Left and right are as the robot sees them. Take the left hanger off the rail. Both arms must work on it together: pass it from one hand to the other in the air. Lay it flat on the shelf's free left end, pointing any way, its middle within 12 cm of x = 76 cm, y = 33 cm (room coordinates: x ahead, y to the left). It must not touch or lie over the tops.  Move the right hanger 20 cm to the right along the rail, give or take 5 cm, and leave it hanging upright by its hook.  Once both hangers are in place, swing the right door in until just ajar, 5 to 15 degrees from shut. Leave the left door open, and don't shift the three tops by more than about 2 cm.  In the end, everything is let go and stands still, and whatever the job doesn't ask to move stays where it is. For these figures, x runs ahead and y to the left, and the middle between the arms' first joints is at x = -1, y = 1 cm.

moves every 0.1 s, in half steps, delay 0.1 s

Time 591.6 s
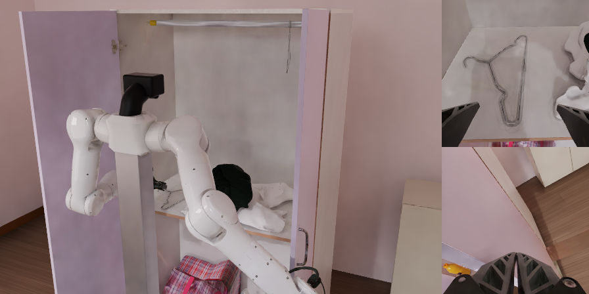C517 R564716544526554580570547446000e493629512 L427704741540553575588500452077e376665619

R514500550508494501500
R494498539506496499500
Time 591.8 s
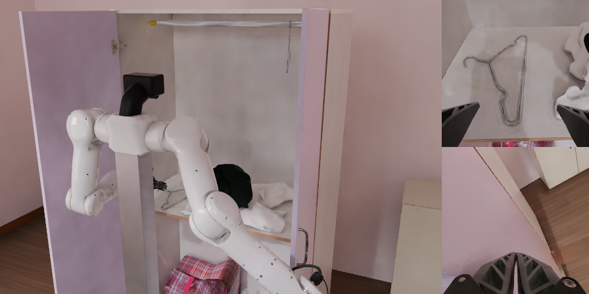C517 R566716549524552582570549449000e495631513 L427704741540553575588500452077e376665619

R476498528
R462500516
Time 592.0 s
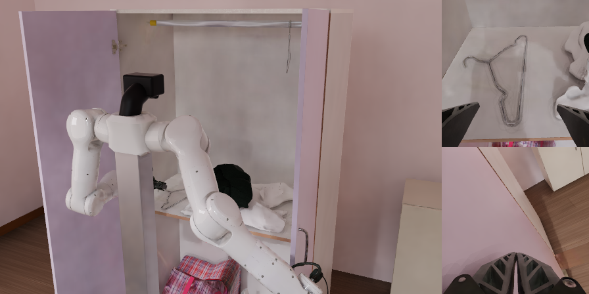C517 R565716554524550584571549451000e493631513 L427704741540553575588500452077e376665619

R457502511500498500500
R451502512502496500500
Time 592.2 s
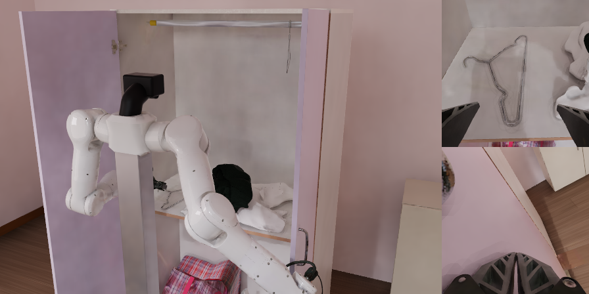C517 R562716555524549584572549451000e491631512 L427704741540553575588500452077e376665619

R442502518504496497500
R435502521506496497500
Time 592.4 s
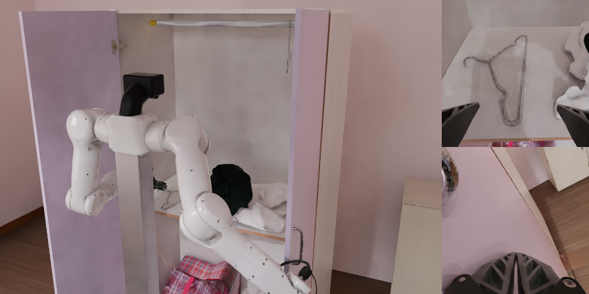C517 R556716557523548585573549453000e486630511 L427704741540553575588500452077e376665619

R425502527506494497500
R417504536506492497500
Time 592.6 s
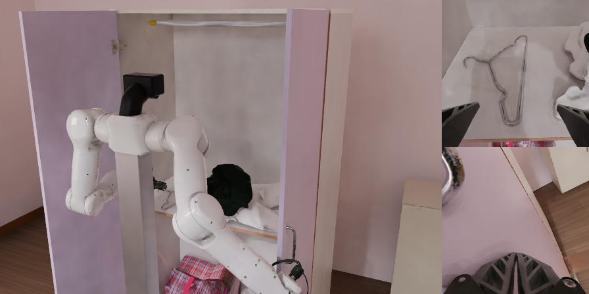C517 R551716559522546586575549455000e482630510 L427704741540553575588500452077e376665619

R410502541508492497500
R409502548510492496500
